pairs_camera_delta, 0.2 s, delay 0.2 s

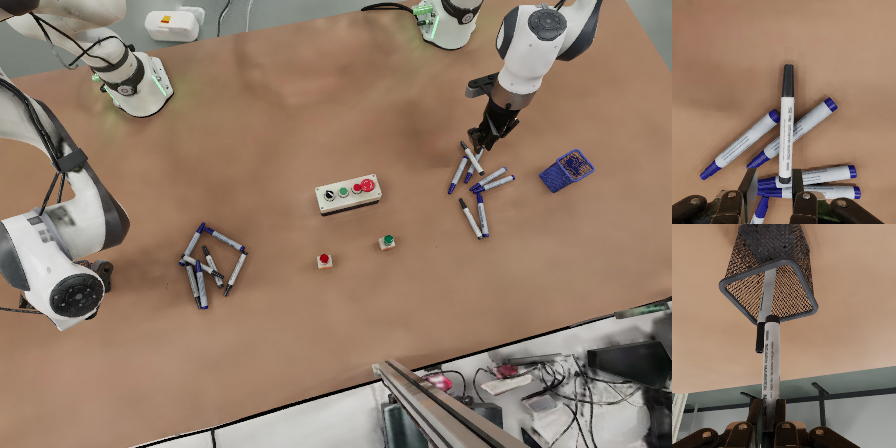R -663 109 741, -77 1 64, -18 96 -23, 13. L 408 -213 940, 6 45 89, 94 -33 10, 30. Camera 951, 0 -27 -96

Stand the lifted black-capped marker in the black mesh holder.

R: position x=-10 y=+4 z=-2 rotation rx=+0.2 ry=+0.1 rz=-0.1 grip=-12 | L: position x=+7 y=+1 z=+3 rotation rx=+0.3 ry=+0.9 rz=+1.4 grip=+1
